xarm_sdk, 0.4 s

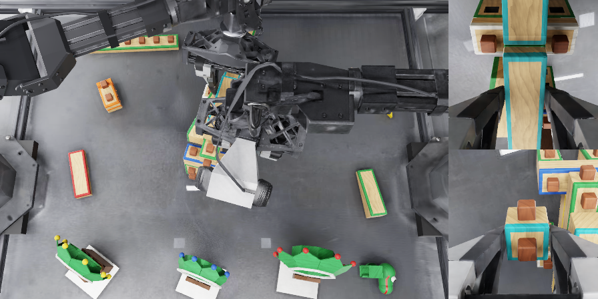R 33 -38 194, 0 -1 -100, 24 97 -1, 31. L 152 -5 143, -30 7 -95, -25 -97 0, 31. Camera -156 -1 806, 29 0 -96, 0 -100 0
right.set_servo_cartesian([33.2, -37.8, 194.1, -179.4, 0.3, 166.0])
right.set_gripper_position(463)
left.set_servo_cartesian([151.9, -5.4, 142.8, 179.7, 18.0, -14.5])
left.set_gripper_position(468)

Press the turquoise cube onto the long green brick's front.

right.set_servo_cartesian([40.1, -7.5, 190.7, -179.6, -6.1, 165.7])
right.set_gripper_position(0)
left.set_servo_cartesian([164.0, -7.4, 131.4, 179.8, 22.6, -14.1])
left.set_gripper_position(0)
